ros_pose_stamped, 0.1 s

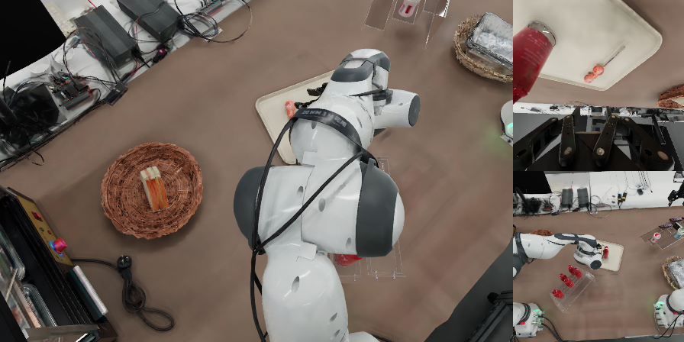R 495 -492 144, 77 9 -64, -13 99 -2, 54. Camera 147 10 1018, 28 -26 -92, -66 -75 0
pose: {position: {x: 0.4950, y: -0.4923, z: 0.1438}, orientation: {x: -0.060, y: 0.902, z: 0.020, w: 0.426}}
gripper: {position: 0.0539}

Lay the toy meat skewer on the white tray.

pose: {position: {x: 0.4872, y: -0.4815, z: 0.1492}, orientation: {x: -0.055, y: 0.905, z: 0.024, w: 0.420}}
gripper: {position: 0.0543}
